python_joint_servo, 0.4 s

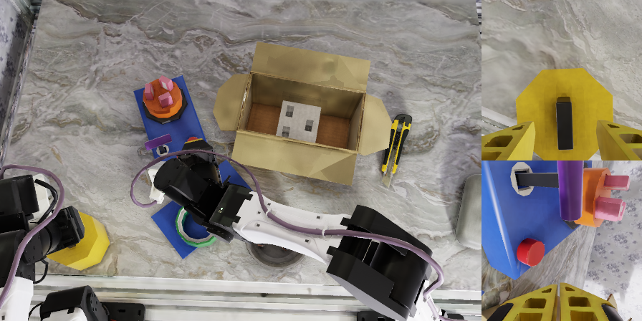R joints 63 118 79 -3 39 -61, 326 115 113, 82 24 -53, 51 15 85, 0. L joints 12 43 41 -66 -4 -9, 154 353 132, 34 15 -93, 41 -91 0, 42. Camera -3 -5 935, 35 3 -94, 4 -100 -2
right.servo_j([1.107, 2.053, 1.370, -0.058, 0.674, -1.060])
right.gripper.move(0.000)
left.servo_j([0.203, 0.750, 0.717, -1.156, -0.070, -0.161])
left.gripper.move(0.042)

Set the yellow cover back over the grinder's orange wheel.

left.servo_j([0.195, 0.722, 0.615, -1.078, -0.078, -0.186])
